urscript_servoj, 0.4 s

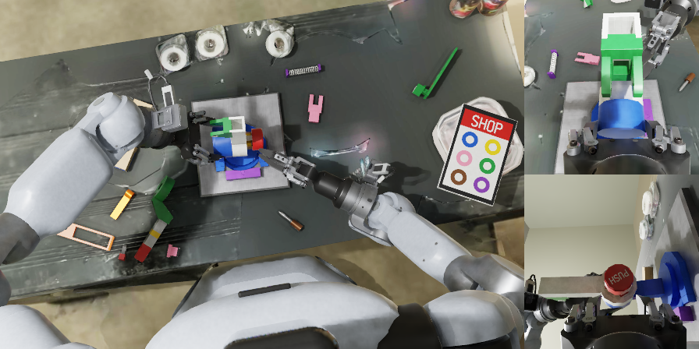R joints -57 64 -20 49 100 -19 -62, 380 -51 121, 60 80 -1, -2 1 -100, 52. L joints 18 -53 47 -74 -14 12 46, 423 33 121, -5 -57 -82, -100 7 1, 65. Camera 118 1 1500, 16 -3 -99, -18 -98 0
servoj([-0.9986, 1.1096, -0.3550, 0.8632, 1.7392, -0.3289, -1.0740]) # right
rq_move(108) # right
servoj([0.3134, -0.9329, 0.8227, -1.2880, -0.2503, 0.2030, 0.8042]) # left
rq_move(72) # left

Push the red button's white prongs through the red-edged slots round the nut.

servoj([-1.0024, 1.1048, -0.3534, 0.8657, 1.7404, -0.3275, -1.0765]) # right
rq_move(107) # right
servoj([0.4546, -0.8660, 0.7249, -1.4590, -0.3253, 0.4018, 0.5872]) # left
rq_move(192) # left
